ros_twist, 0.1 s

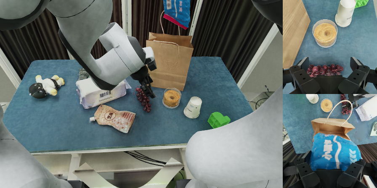R 569 -175 469, 13 -4 -99, 13 99 -2, 77. L 411 -90 120, 4 -50 -87, -100 -8 1, 85. Camera -132 -22 692, 67 -3 -75, -2 -100 2

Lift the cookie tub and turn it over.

right_twist: {linear: {x: 0.011, y: -0.033, z: 0.003}, angular: {x: 0.05, y: -0.04, z: -0.07}}
right_gripper: {position: 0.076}
left_twist: {linear: {x: 0.011, y: -0.053, z: -0.030}, angular: {x: 0.00, y: 0.00, z: 0.00}}
left_gripper: {position: 0.085}
